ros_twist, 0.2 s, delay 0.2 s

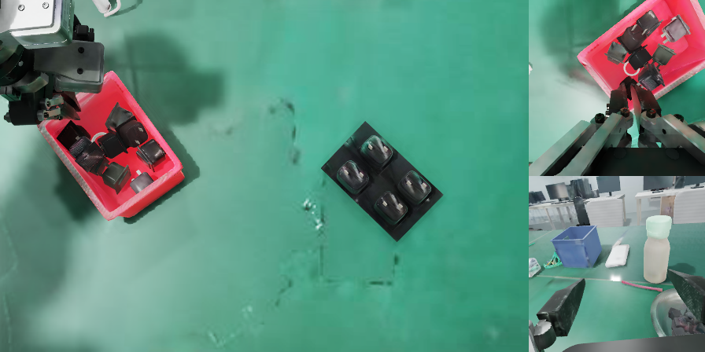R 418 -339 199, 93 24 -26, 25 -97 -1, 88. L 409 200 82, 0 -14 -99, -100 -1 0, 8. Camera 146 -29 856, 24 3 -97, 1 -100 -3

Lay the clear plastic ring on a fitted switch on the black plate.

right_twist: {linear: {x: 0.000, y: 0.000, z: 0.000}, angular: {x: 0.00, y: 0.00, z: 0.00}}
right_gripper: {position: 0.088}
left_twist: {linear: {x: 0.016, y: -0.003, z: -0.006}, angular: {x: 0.33, y: 0.24, z: 0.94}}
left_gripper: {position: 0.008}
